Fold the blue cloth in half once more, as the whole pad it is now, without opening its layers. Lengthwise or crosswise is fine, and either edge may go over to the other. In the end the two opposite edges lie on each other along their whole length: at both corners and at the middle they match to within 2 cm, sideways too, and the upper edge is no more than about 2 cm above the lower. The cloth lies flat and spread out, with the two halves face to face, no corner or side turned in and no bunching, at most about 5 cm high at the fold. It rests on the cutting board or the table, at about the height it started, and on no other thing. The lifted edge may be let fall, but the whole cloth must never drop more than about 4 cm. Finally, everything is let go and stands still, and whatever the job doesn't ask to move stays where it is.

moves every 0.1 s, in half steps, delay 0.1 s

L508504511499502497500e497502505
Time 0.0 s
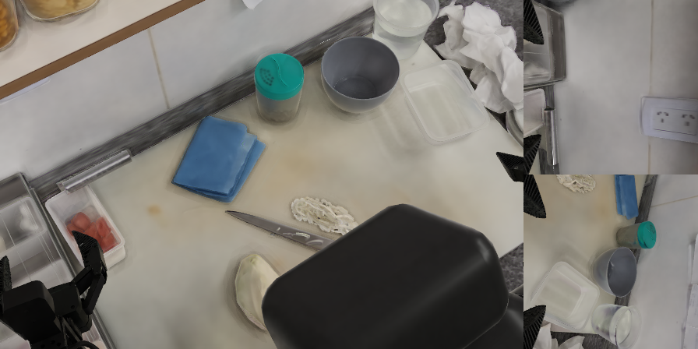C563 R590718380437560549560497580095e619696267 L418718338463527589592498539095e484710208

L529514538499508493500e489508524
L563526577499516486500e482514547
L598534610497526480500e471518571
L631532632495534479500e462518591
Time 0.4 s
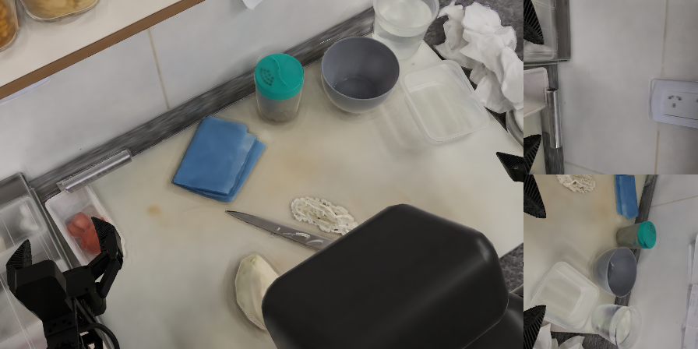C563 R590718380437560549560497580095e619696267 L424722345469530590594493534095e482712212

L658530642491540484500e456512606
L680528638486546488500e450504618
L690526620480550494500e446492625
L680530595478552504500e446480625
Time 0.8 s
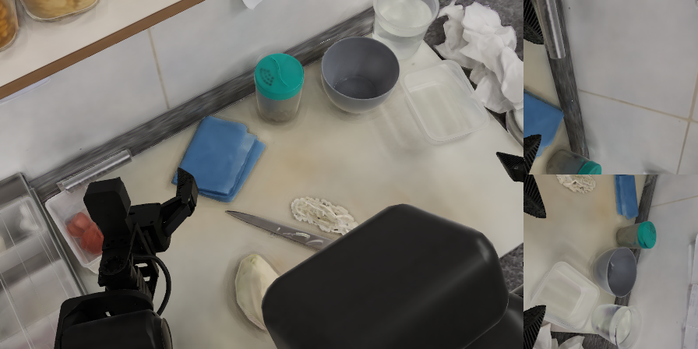C563 R590718380437560549560497580095e619696267 L460732375504542591598481504095e473713236

L659536568475550514500e448468622
L626544541471544521500e452458615
L587546520472536526500e457452602
L549546506475530530500e462452587
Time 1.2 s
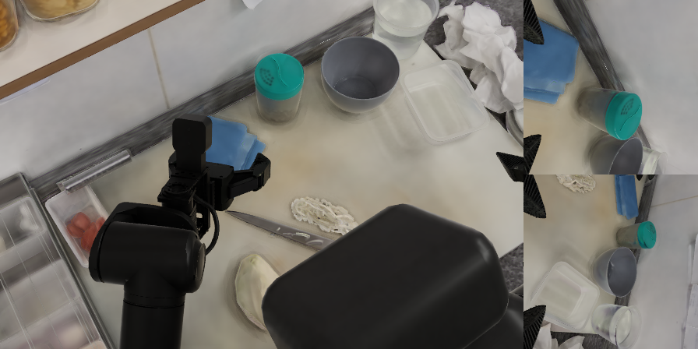C563 R590718380437560549560497580095e619696267 L490741386527561575596488475095e463707259

L518542496476522528500e469454570
L499528497483514523500e479462552
L496514500492508514500e488478530
L498506499497504505500e496490512
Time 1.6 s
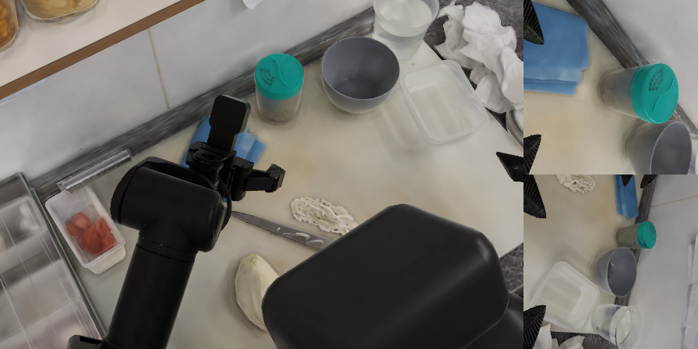C563 R590718380437560549560497580095e619696267 L494749385525575561593499463095e457700271

hold
hold
hold
hold
L499508497497500501460
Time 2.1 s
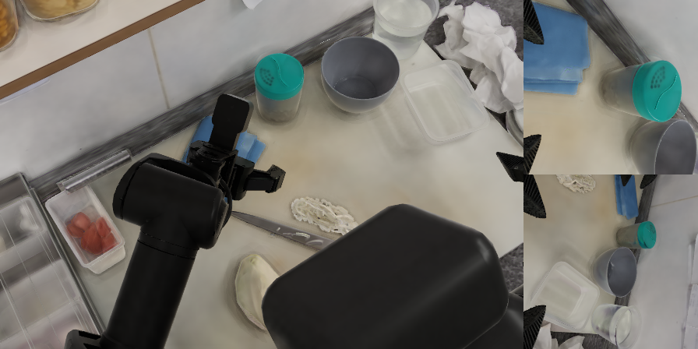C563 R590718380437560549560497580095e619696267 L494749385525576560593500462095e457699272

L500512496497502501460
L504508497500502500460
L503508499502500501460
L501514498500500500473e482492499
